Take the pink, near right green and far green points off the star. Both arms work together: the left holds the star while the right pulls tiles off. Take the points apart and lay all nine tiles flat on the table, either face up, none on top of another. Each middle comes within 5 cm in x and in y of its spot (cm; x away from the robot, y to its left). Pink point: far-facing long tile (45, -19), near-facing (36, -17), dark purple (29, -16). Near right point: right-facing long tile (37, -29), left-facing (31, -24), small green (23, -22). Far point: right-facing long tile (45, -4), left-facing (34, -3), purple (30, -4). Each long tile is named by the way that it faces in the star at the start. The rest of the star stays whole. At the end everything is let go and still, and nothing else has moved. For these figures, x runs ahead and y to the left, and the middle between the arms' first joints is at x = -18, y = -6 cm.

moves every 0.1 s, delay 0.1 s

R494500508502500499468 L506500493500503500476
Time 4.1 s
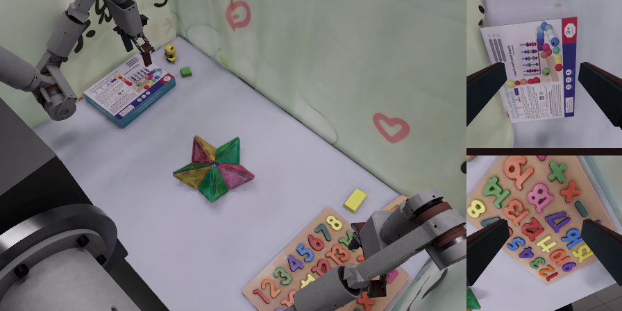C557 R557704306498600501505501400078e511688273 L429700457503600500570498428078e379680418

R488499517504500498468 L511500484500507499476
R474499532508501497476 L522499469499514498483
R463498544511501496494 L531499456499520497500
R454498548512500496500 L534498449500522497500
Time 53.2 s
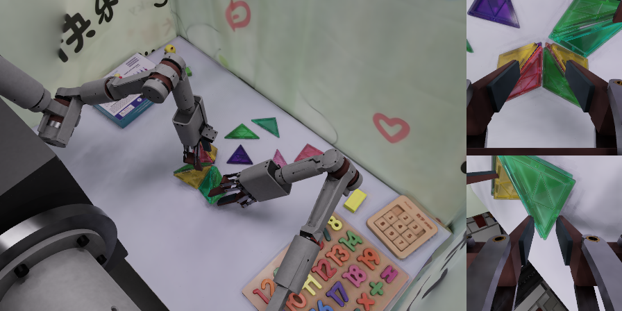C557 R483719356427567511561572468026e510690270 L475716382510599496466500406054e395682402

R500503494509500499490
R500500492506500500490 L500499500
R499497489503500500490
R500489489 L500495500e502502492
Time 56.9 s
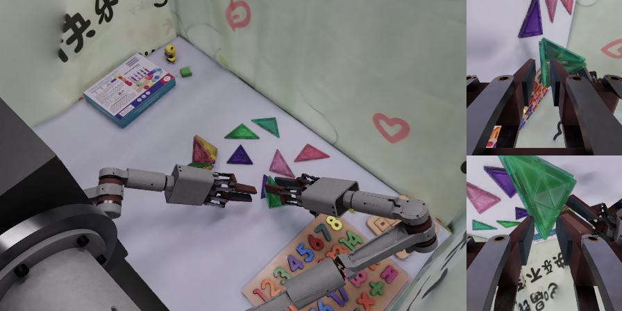C557 R517702356434558548429474434026e502689276 L506708353588547510541416537017e351690328

L511506499496499500500
L516508498495500499500e512510525
L518507499496500499500e513512531
L517509500498500500500
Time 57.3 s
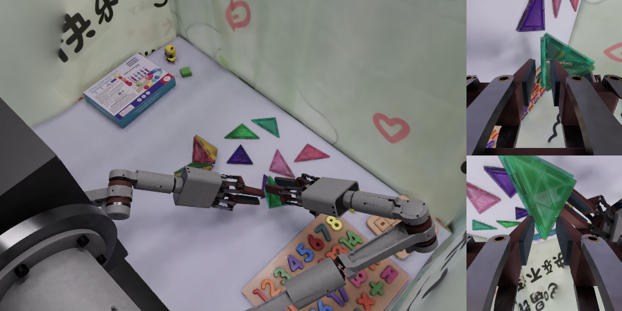C557 R517702356434558548429474434026e502689276 L511711352588547508539418543017e355692332

L515506501
L512505501e509505517
L507503501e505506521
L504500501
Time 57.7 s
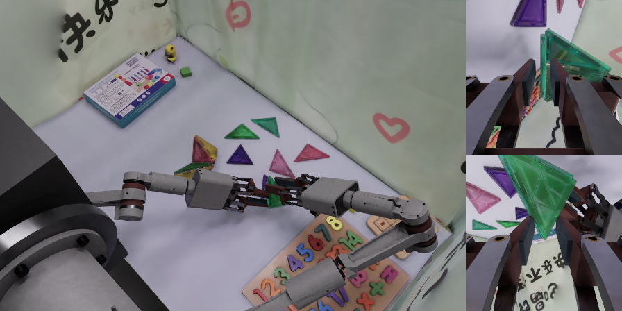C557 R517702356434558548429474434026e502689276 L517714352588546507539419545017e359694338

hold
hold
hold
hold
L500501500500500500483
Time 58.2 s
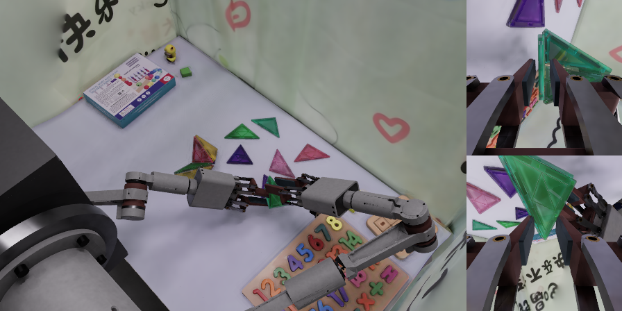C557 R517702356434558548429474434026e502689276 L518714353588546507539419544017e360694341

L500501500500500500483
L500501500500500500493e499503511
Le499504514
R500499500499497501490
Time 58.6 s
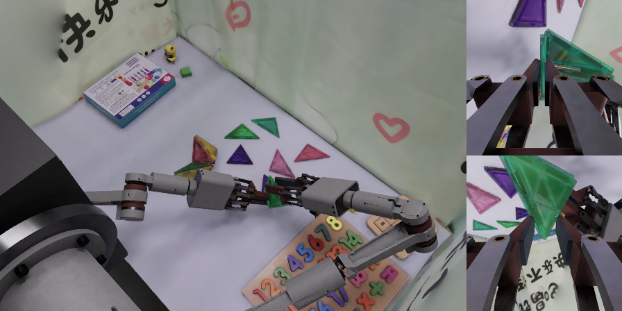C557 R518702356434558548429474435026e502689276 L517714352588546507539419544004e360695342

R500499500497495502490
R502499500495491503490
R502498500494488504490 Le499503513
R505496500495490503490 Le499503513
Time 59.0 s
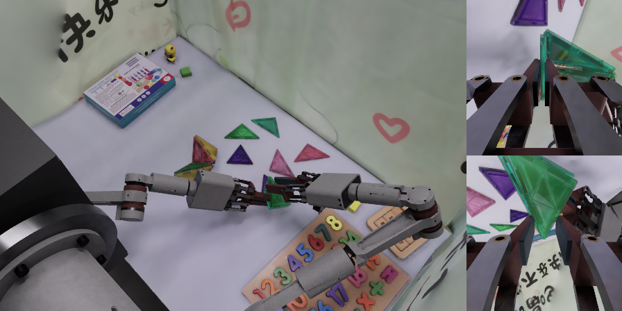C557 R518702356428558538437467429025e508686280 L517714352588547507539419544004e360695343

R507495499496493502490
R511492497498496501490
R515489495
R514490496
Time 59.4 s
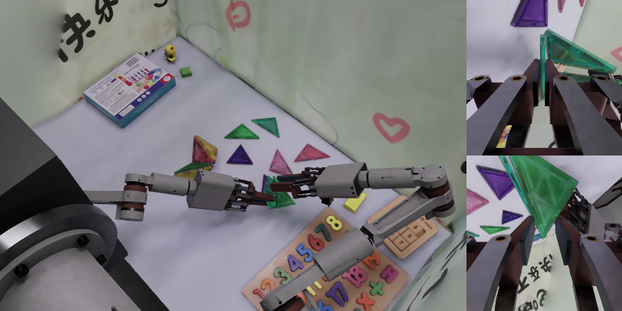C557 R520699355422557528446462425025e516681284 L517715352588547507539419544004e360696346

R512492497
R507496498 Le499502508
R502499499 Le499502507
hold
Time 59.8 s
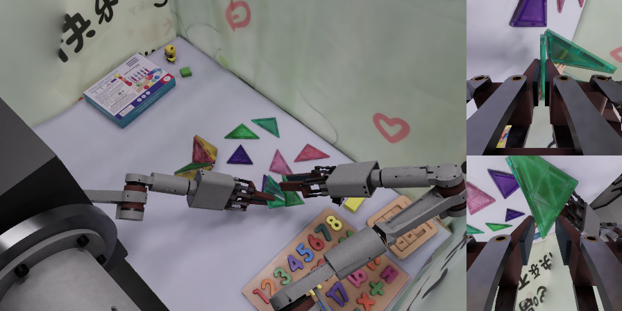C557 R524696354423557528446462425025e520679285 L517714352588546507539419544004e360696347

hold
hold
R506503504497497493490
R511507509495494485490
R521513517492488472490
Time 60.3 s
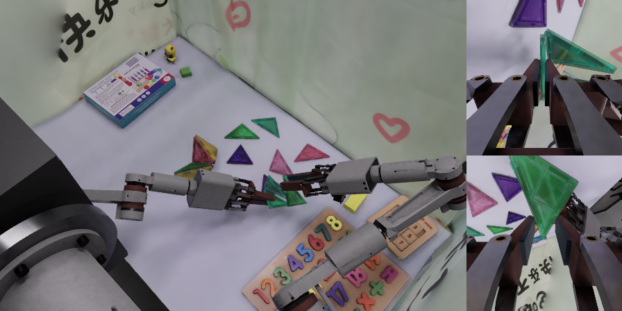C557 R526697355426563524446464424025e522677286 L517714352588546507539419544004e360696348

R529520523489483461490
R534524526486480456490
R535529527483479456490
R531531525483481462490
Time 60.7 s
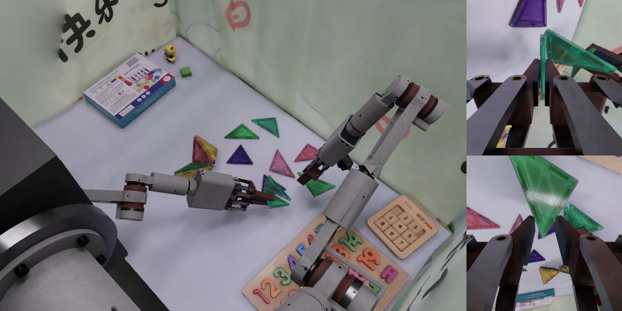C557 R539708364472596495450481415024e528668296 L517714352588546507539419544004e360696348

R525533521484483467490e479483533
R515528513490489480490e480493520
R503523507496495493490
R502514502498498497490
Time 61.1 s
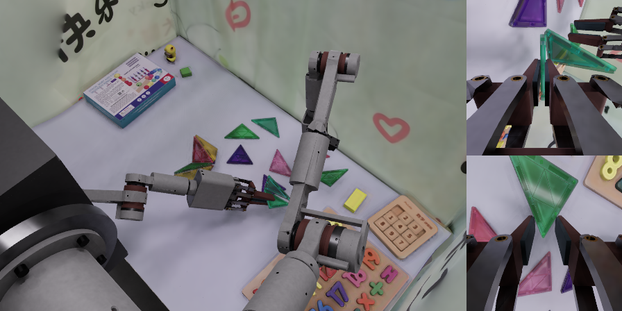C557 R548721372514596475461482410024e523661308 L517714352588546507539419544004e360696348

R500507499
R499503500
hold
hold
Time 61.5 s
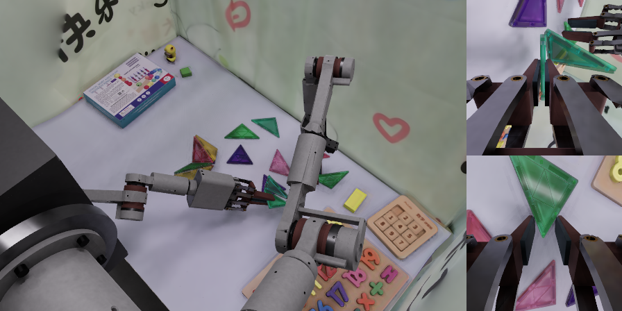C557 R549724372516595474462482409024e522661308 L517714352588546507539419544004e360696348

hold
R500498500500500500514
R500496500500500500512
R496484496504501504509
R492472492508503508500
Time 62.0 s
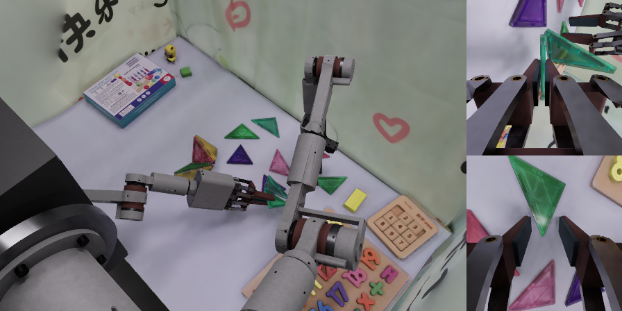C557 R548722372515596475462482409034e523663306 L517714352588546507539419544004e360696348

R483464483518506516500
R473459475526508525500
R469461468530510531500
R466463466532511534500e467541456
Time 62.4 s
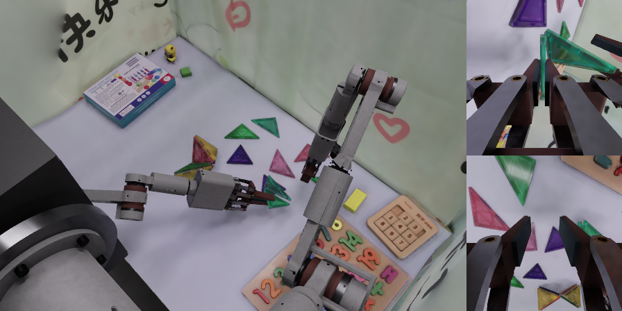C557 R538705364484599506457498410034e524673293 L517714352588546507539419544004e360696348

R468477471526509529500e457534467
R471490480520507523500
R480499491511504513500
R490506499503502505500
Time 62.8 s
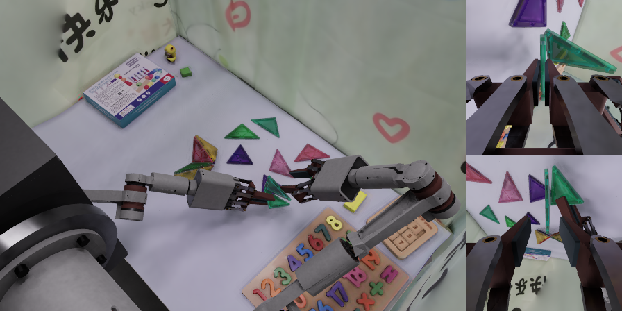C557 R525696354451577541445509417034e510686279 L517714352588546507539419544004e360696348

R495504501
hold
hold
hold
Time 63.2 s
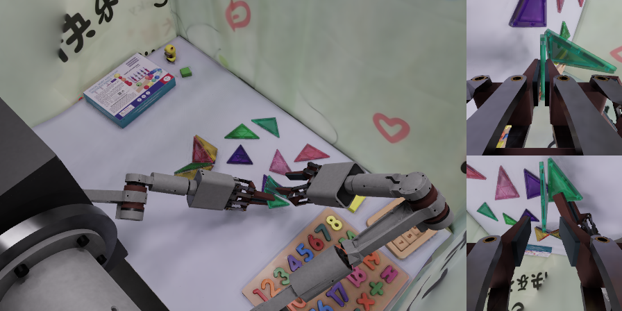C557 R524697354450575543444509418034e507687278 L517714352588546507539419544004e360696348

R498504502500500499488
R497507505500500497488
R492513508500500495492
R489518510500501494500
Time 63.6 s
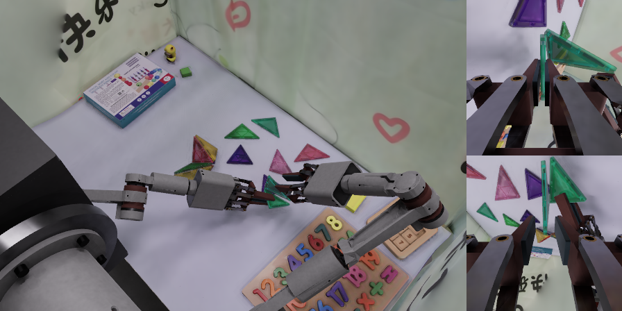C557 R523699356452576543444511418023e506688277 L517714352588546507539419544004e360696348

R490517509500500496500
R491514507
R494509505
R496505502
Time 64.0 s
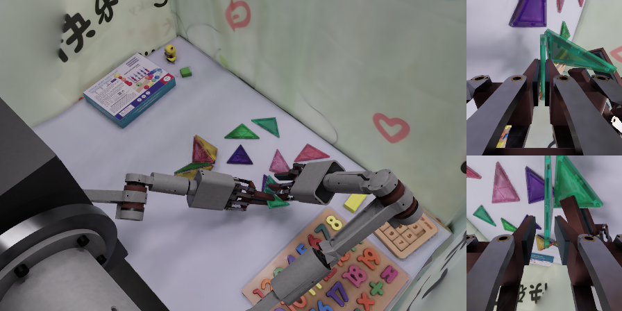C557 R519705359456578544444515418023e501690275 L517714352588546507539419544004e360696348

R498502501
R500501500
hold
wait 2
R500500500499501500478
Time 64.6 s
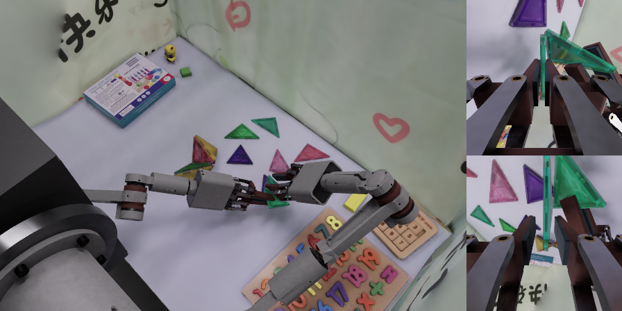C557 R518706360456578544444515418023e500690275 L517714352588546507539419544004e360696348

R500500500499501500478
R499500500500500500489
hold
R500500500498500501500
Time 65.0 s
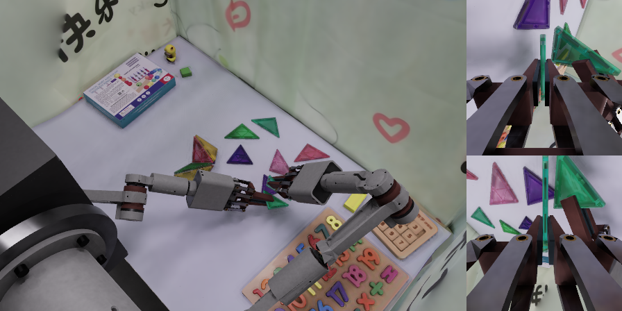C557 R519707360457579544444514418005e500690275 L517716352588547507539419544004e360696348

R501500501496500502500
R502500503492499505497
R503499505489498508497
R506497508490499507497
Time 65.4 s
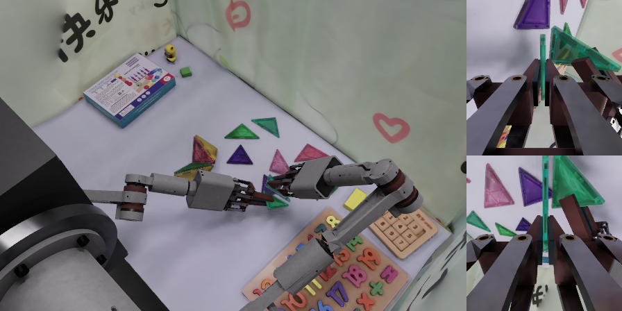C557 R519707360451580536444504417005e504687279 L517716352588547507540419544004e360696348

R508497509491499506497
R514497507498499499497 L499499499501503501497
R520497504505500492497 L499498499503506502497e504504526
R524501494514501480497 L499495500509518505497e515505564
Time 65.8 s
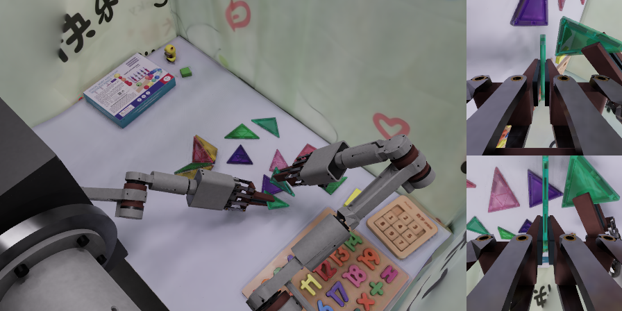C557 R523706364449581530446497416005e509684284 L517715352588548505541419542004e362696355

R527506485522502469497 L498494499513529509497
R520511483522502462497 L498491503516538508497
R513513486520502458497 L498490503517544507497e547469604
R504517491515501464497 L498492505515545504497e545459582
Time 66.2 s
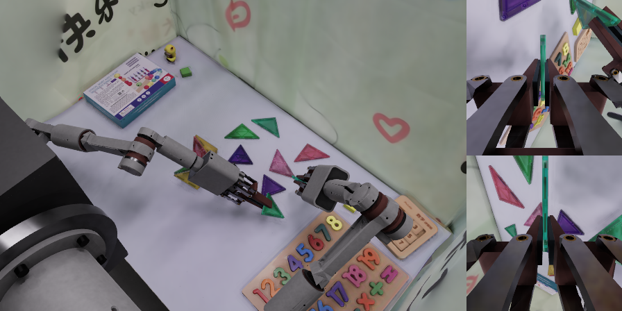C557 R535708361493581559456550426005e497694261 L515713349575560474562422499004e374692392

R497523495509501471497e441505436 L499491503512544500497
R497522499505501483497e459500462 L498500505509537499497
R493524497501500495497 L501506507506529498497e530475513
R498515499 L500512504503517499497e515501485
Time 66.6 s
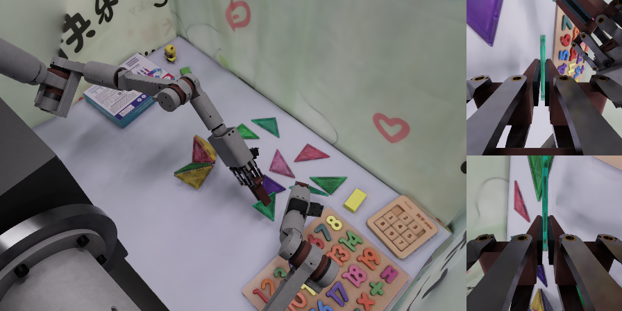C557 R536715360522568569478573435005e477697236 L513713350548568445546427450004e391674420

R499509499 L502513499500505500497
R500504500 L501510498
L500506500e498512480
L500502500e498512481
